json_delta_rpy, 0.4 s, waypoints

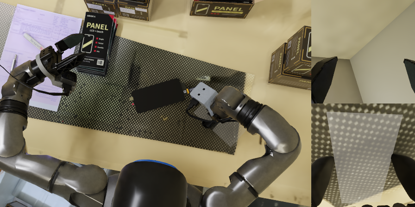R 234 -147 15, -1 1 -100, 82 -57 -1, 70. L 321 216 229, 53 -82 21, 73 31 -61, 81. Camera 99 9 922, 16 2 -99, 14 -99 0

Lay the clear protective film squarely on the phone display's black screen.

{"right": {"position": {"x": 3.0, "y": 30.4, "z": 36.6}, "rotation": {"roll": -0.1, "pitch": 0.5, "yaw": 9.2}, "grip": 0.82}, "left": {"grip": 1.00}}
